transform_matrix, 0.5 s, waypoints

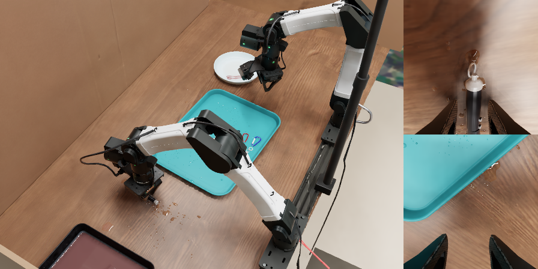R 275 -229 101, 1 -1 -100, 71 -71 1, 39. L 419 301 14, -2 0 -100, -20 -98 0, 28. Camera -74 849 1120, 32 -57 -76, -87 -49 0
right matrix: 0.709 0.705 0.007 0.275 0.705 -0.709 -0.010 -0.229 -0.002 0.012 -1.000 0.101; gripper: 0.039
left matrix: 0.980 -0.200 -0.018 0.419 -0.200 -0.980 0.003 0.301 -0.018 0.000 -1.000 0.014; gripper: 0.028

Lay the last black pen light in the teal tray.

right matrix: 0.759 0.651 -0.005 0.280 0.651 -0.759 -0.006 -0.245 -0.008 0.001 -1.000 0.099; gripper: 0.040
left matrix: 0.980 -0.199 -0.018 0.419 -0.199 -0.980 0.003 0.301 -0.018 0.000 -1.000 0.014
